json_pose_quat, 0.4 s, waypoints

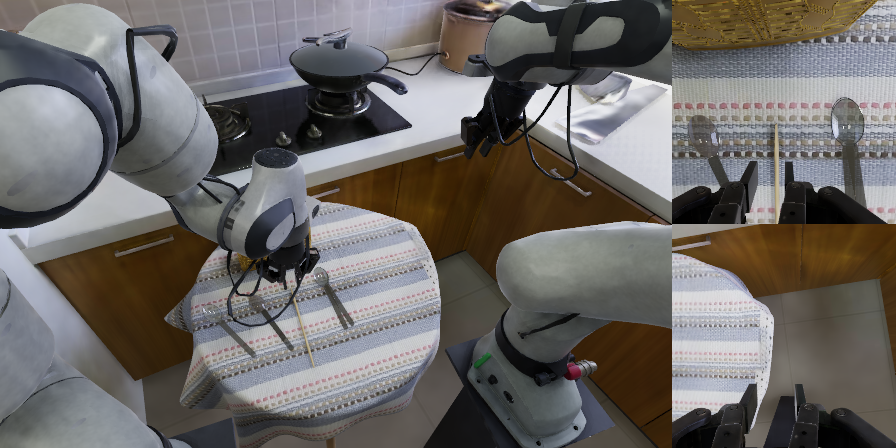R 349 -398 304, 15 8 -99, 1 -100 -8, 35. L 303 39 74, 2 0 -100, 1 -100 0, 25. Camera -197 92 791, 65 -21 -73, -30 -95 0
{"right": {"position": [0.349, -0.398, 0.304], "rotation": [0.038, -0.996, -0.003, -0.075], "gripper": 0.035}, "left": {"position": [0.303, 0.039, 0.074], "rotation": [0.000, -1.000, -0.005, -0.010], "gripper": 0.025}}

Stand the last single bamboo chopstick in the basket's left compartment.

{"right": {"rotation": [0.038, -0.996, -0.004, -0.075]}, "left": {"position": [0.297, 0.038, 0.031], "rotation": [0.002, -1.000, -0.005, -0.009], "gripper": 0.026}}
